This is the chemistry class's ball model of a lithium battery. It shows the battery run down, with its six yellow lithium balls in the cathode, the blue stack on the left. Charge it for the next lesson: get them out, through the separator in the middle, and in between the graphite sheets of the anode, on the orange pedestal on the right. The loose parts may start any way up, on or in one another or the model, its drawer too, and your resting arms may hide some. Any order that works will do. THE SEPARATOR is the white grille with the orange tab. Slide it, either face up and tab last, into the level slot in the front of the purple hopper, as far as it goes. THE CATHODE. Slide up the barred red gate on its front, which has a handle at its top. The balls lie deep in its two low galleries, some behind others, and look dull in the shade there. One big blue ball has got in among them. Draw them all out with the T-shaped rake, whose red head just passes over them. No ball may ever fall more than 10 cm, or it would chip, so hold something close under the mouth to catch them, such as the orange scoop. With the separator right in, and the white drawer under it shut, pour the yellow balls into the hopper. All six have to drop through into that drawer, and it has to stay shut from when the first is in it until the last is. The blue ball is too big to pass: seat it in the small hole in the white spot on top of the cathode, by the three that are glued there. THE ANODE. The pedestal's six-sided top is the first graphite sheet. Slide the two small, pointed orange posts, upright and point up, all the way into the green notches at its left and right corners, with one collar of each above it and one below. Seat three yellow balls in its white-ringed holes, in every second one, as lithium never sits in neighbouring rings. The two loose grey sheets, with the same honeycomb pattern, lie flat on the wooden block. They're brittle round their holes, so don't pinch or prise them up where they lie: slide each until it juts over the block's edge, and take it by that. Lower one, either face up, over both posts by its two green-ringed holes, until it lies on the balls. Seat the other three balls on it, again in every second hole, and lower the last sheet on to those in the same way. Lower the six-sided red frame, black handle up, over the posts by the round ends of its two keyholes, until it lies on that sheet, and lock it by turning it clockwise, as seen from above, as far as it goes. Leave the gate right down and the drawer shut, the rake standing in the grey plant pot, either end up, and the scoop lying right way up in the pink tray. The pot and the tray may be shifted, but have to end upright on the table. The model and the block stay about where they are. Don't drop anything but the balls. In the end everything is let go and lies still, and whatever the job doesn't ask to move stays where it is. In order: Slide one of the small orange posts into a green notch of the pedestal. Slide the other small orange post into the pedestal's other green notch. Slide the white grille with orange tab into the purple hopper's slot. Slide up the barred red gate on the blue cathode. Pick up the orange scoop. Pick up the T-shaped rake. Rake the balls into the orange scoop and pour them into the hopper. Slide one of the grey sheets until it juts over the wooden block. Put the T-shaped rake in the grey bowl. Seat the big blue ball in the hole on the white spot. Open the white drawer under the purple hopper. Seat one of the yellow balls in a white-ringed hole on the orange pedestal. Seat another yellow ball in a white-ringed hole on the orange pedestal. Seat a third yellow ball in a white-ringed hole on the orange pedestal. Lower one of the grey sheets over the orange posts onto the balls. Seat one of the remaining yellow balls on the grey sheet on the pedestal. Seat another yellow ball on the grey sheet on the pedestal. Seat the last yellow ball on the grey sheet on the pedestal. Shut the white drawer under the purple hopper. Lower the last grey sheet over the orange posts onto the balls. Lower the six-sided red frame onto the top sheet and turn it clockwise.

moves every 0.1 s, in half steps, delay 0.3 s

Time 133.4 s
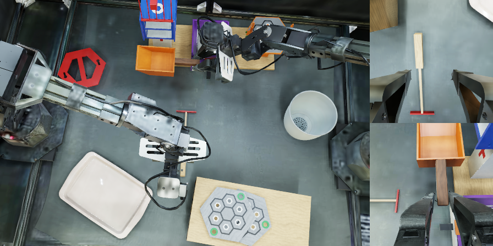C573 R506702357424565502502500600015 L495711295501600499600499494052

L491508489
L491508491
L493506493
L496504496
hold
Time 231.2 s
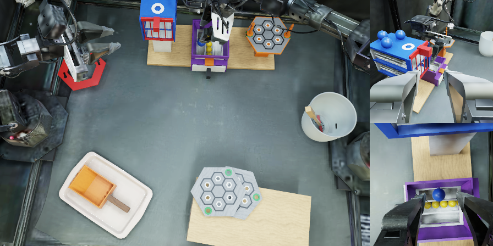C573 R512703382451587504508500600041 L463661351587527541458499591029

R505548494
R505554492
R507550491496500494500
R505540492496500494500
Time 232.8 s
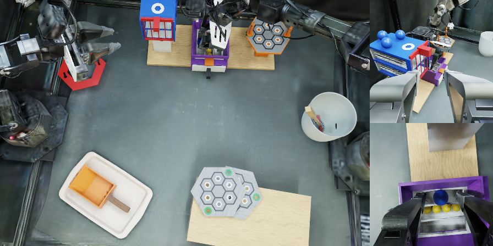C573 R512712381451587505509500600041 L463661351587527541458499591029

hold
R498502498500498500478
R500502500500498500478
R500500500500500502488
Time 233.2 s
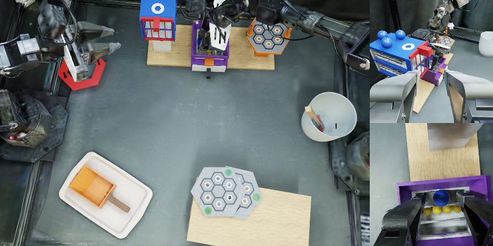C573 R512714381451587505509500600041 L463661351587527541458499591029

R500500502500500500495
R500500502500500500495
R500500502500500500494
R500500500500500500504
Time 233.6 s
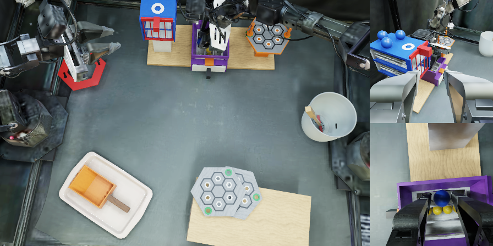C573 R512714381451587504508500600025 L463661351587527541458499591029

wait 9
R500480500
R498458502
R498434500
R492408505504502504500
R484382503507514509500
R474370502509526515500
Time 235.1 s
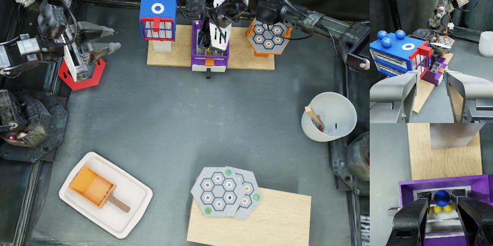C573 R512713381452588503508501600025 L463661351587527541458499591029

R466358499514532519500
R461354495516532519500
R462350497516534519500
R464348499516534519500
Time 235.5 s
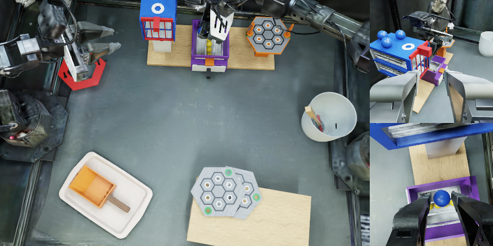C573 R510695381449586511523500597025 L463661351587527541458499591029

R468352499516534519500
R468350499516534519500
R464354497516534519500
R457354494516536519500
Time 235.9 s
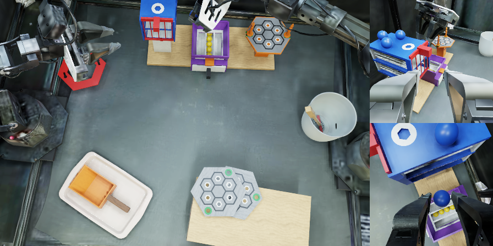C573 R504674381447580528544498590025 L463661351587527541458499591029

R441406491513534517500
R427462490513532515500
R437494493511524509500
R449506494509516509500
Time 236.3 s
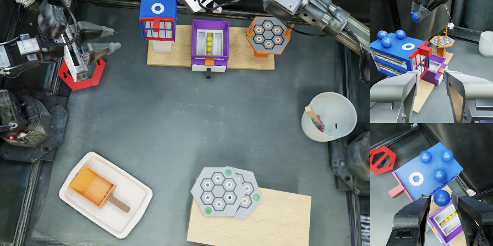C573 R498655380447573543561498579025 L463661351587527541458499591029

R464514499509514507500
R470516502507514507500
R474512500507510507500
R480502498506506505500
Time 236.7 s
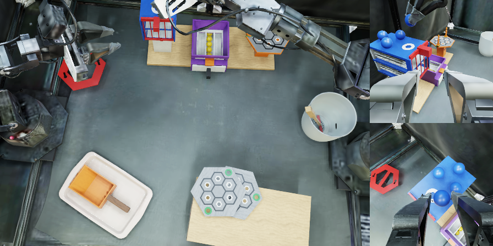C573 R488655378450568553572499569025 L463661351587527541458499591029

R488502499504502504500
R496504502
R498504504
R498510502
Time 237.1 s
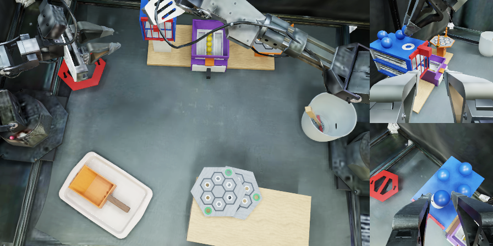C573 R484660378451566557576499565025 L463661351587527541458499591029

R500512502
R500510502
hold
R500492502
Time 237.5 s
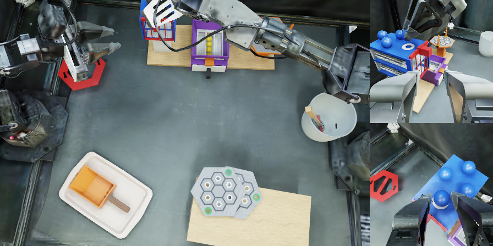C573 R484662378451566557576500565025 L463661351587527541458499591029

R502488500
R502486502
R502488500
R500484500
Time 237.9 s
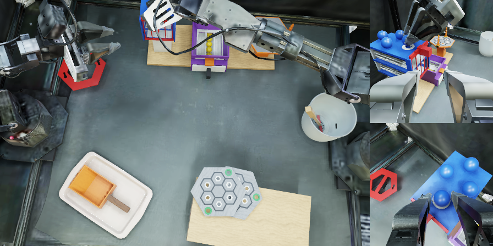C573 R484665378451566557576499565025 L463661351587527541458499591029

R502484500
R500486498
R500486498
R500488500
R500494500
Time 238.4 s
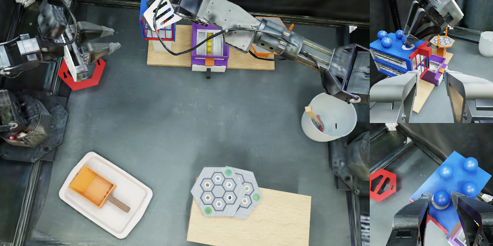C573 R484665379452566558576499565025 L463661351587527541458499591029

R500496500
R498494498
hold
hold
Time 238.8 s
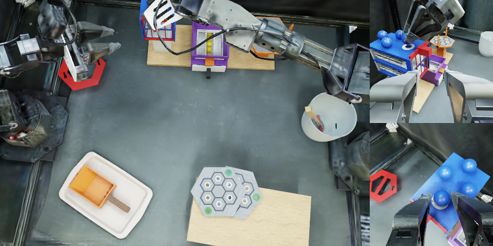C573 R484663379451565558576499565025 L463661351587527541458499591029

hold
R500506502
R498510500502500502500
R500512500
R500518502
R500516500
R502514500
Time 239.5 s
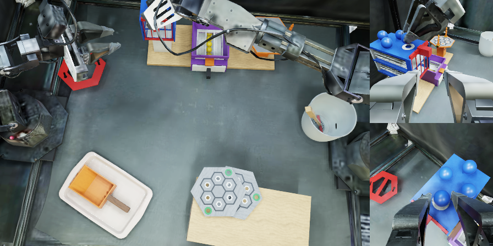C573 R483663379450564558576500565025 L463661351587527541458499591029

R502512500
R502508500
R502508498
R504510500
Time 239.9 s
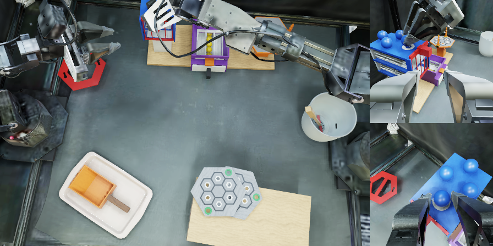C573 R483665379450564559576500565025 L463661351587527541458499591029

R502508498
hold
hold
R500502500500500500514
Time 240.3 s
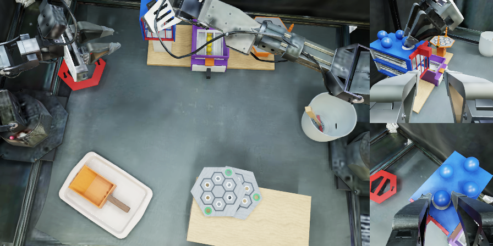C573 R483666379451564558576499565025 L463661351587527541458499591029

R500500498500500500511
R500500500500500500506
hold
hold
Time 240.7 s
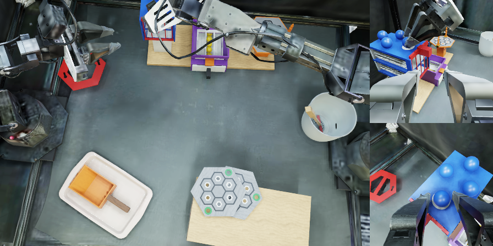C573 R484666379451564558576499565036 L463661351587527541458499591029

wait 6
R500480500
R500462500
R500438498
R502428496
R524438476496508498500
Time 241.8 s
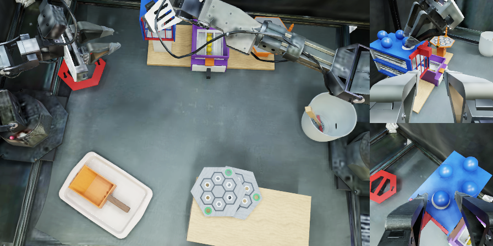C573 R484664379451564559576500565036 L463661351587527541458499591029

R547452456492518495500
R559462443492522495500
R563468441494520497500
R566486444494520495500
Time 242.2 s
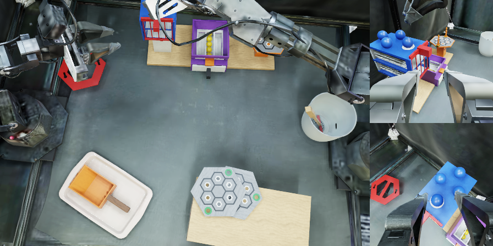C573 R488651376454566560580501561036 L463661351587527541458499591029

R560522455491520493500
R551552464491520493500
R545574466493520493500
R536580473493520493500
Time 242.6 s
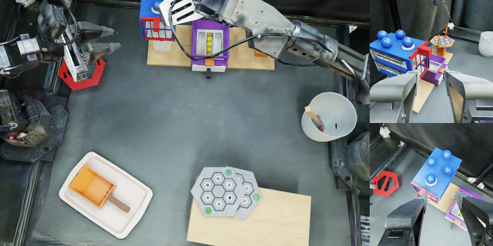C573 R497646367461568562586503551036 L463661351587527541458499591029

R528586478493518493500
R525590482493518493500
R515566491498512494500
R515564491498512494500
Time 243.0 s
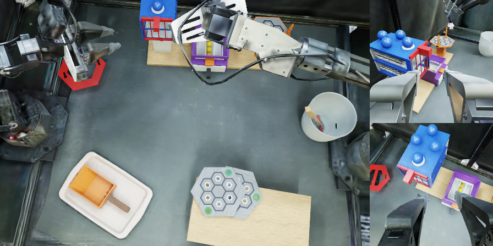C573 R505656361470572563592504539036 L463661351587527541458499591029

R519572488496514494500
R523586486493518493500
R515568489495512492500
R515572489495510492500
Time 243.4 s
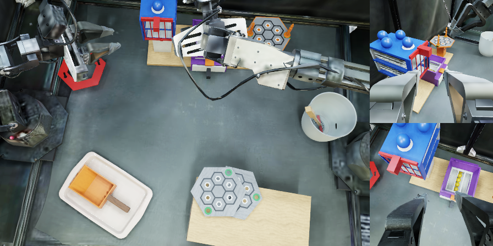C573 R508669358478574563596504529036 L463661351587527541458499591029

R517586487495514492500
R523604484493518489500
R515578489495510488500
R517580489495510488500
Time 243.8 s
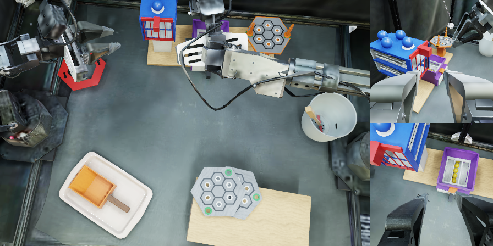C573 R511676356482576562598506521036 L463661351587527541458499591029

R521590486493514491500
R525604484493518491500
R519578488495512490500
R519574492495510488500
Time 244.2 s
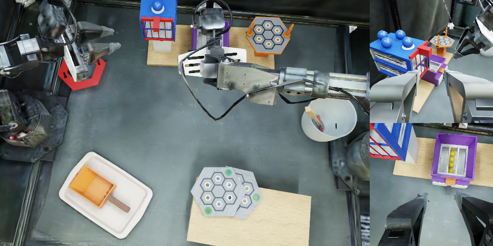C573 R514687354489578561599505512036 L463661351587527541458499591029

R517576491495510490500
R521580492495512490500
R519572492495510490500
R518560495497508490500
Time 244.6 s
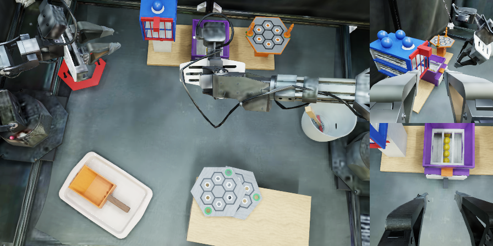C573 R516698352494580559600504504036 L463661351587527541458499591029

R514552501497504490500
R512546505497502492500
R513542509499500492500
R513540513499502492500
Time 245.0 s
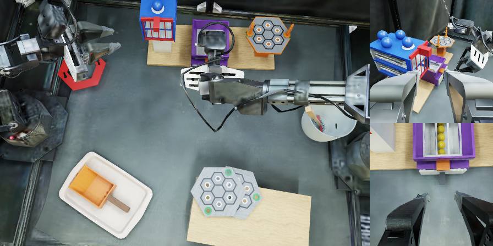C573 R517705351498582558600504498036 L463661351587527541458499591029

R515540513499502490500
R515540517499502492500
R515538517499502492500
R515532513499502492500
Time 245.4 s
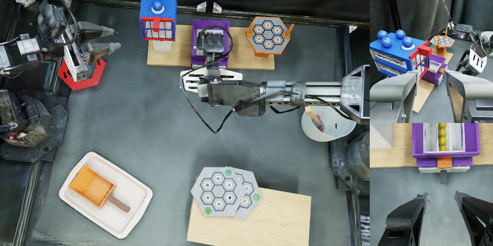C573 R517708351498582557600503498036 L463661351587527541458499591029

R515528509499502492500
R515526507499502492500
R514524505499502492500
R517524507499502492500
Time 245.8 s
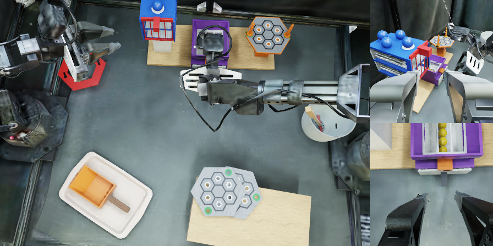C573 R517710353498582557600503498036 L463661351587527541458499591029

R514526505499502492500
R513518507500502494500
R508510505
R504504502
hold
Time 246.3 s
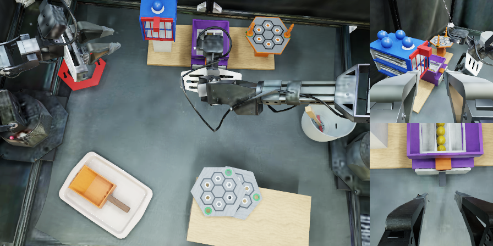C573 R518713353501582557600501498036 L463661351587527541458499591029

hold
hold
hold
hold
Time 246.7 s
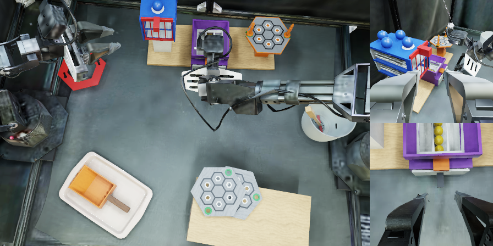C573 R519714354501582557600500497036 L463661351587527541458499591029

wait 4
R501516508
R501528518
R499526516
R501524516
R499522514502500500500
R499520514
R499518512
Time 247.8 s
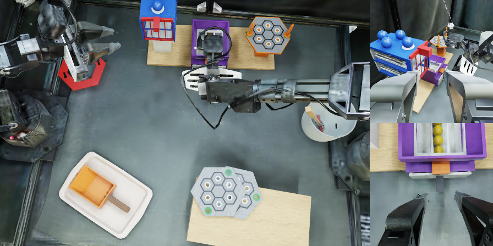C573 R519718356502582557600499497036 L463661351587527541458499591029

R497510508
R497510506
R499510508
R497512508
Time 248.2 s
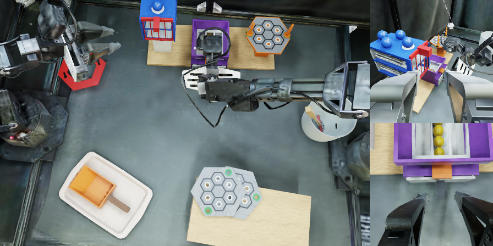C573 R519721358503582557600499498036 L463661351587527541458499591029

R499510508
R499504506
R498502502
R496500502500500500471
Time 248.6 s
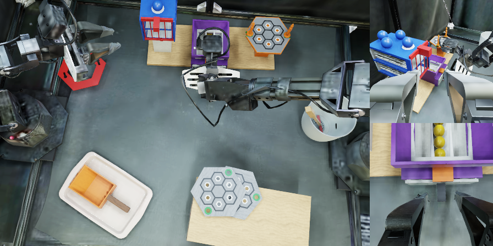C573 R519722359502582557600499498036 L463661351587527541458499591029

R498500500500500500471
R496498502500500502484
R500498502500502500495
R498498500500500500495
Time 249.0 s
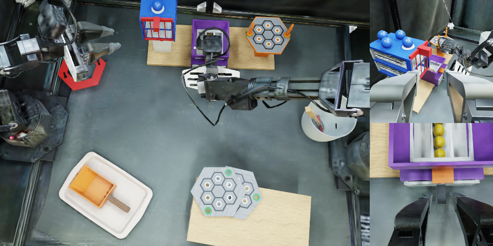C573 R519723360502582557600499498017 L463661351587527541458499591029

R498496500500500500495
hold
R498496500
hold
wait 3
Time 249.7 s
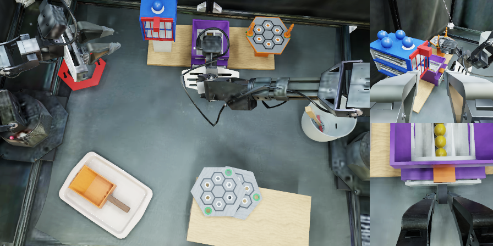C573 R519723359503582557600499497012 L463661351587527541458499591029

hold
R498496502
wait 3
R501498482
R497498460
R499500438
R497500420
R497498410
R499498410
R498500408
R496500408
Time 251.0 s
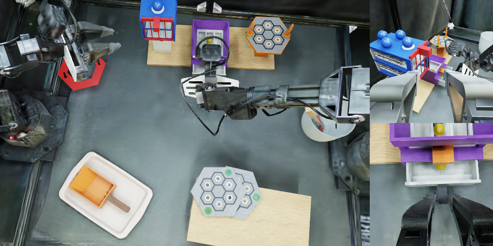C573 R519723350504582557600498496012 L463661351587527541458499591029

R497500414
R498498422
R501502434
R498500452
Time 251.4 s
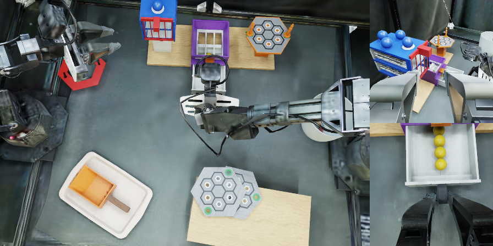C573 R518723339504582558600498496012 L463661351587527541458499591029

R498500456
R501500460
R501500458
R501500458
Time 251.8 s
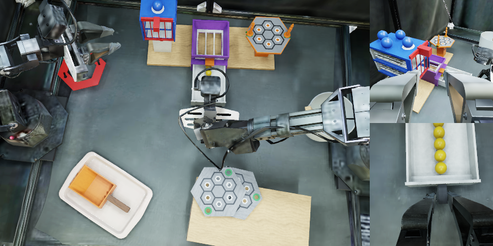C573 R518723332504582558600498496012 L463661351587527541458499591029

R501500462
R501502464
R500500472
R500500476
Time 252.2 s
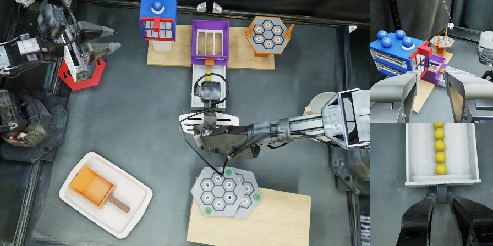C573 R518723328504582558600498496012 L463661351587527541458499591029

R501500486
R501500492
R501502490498498502519
R503502490498498500519
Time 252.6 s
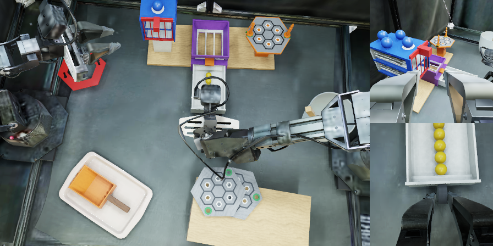C573 R518723326504582558600498496012 L463661351587527541458499591029

R503500490498498500513
R501500492
R503500490
R501498490
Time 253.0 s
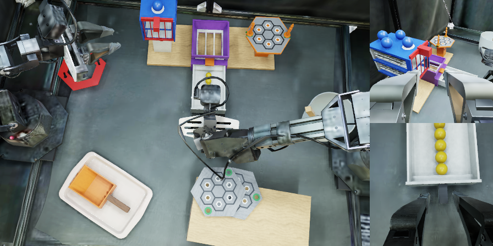C573 R518723326503582557600499497029 L463661351587527541458499591029

R503500492
R503502492
R501504494
R502504496
